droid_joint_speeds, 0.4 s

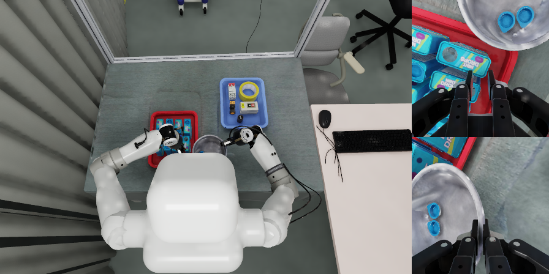R joints -29 -21 34 -79 24 -6 72, 401 -119 94, 7 57 -82, 48 -74 -48, 8. L joints -53 27 -71 -95 -34 -11 -76, 372 80 128, 9 -20 -98, -95 -32 -2, 23. Camera -16 -39 1252, 36 1 -93, -1 -100 -1

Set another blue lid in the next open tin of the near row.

[0.00, 0.00, 0.00, 0.00, 0.00, 0.00, 0.00, 1.00, -0.30, -0.40, -0.36, 0.40, 0.06, -0.80, 0.13, 0.60]
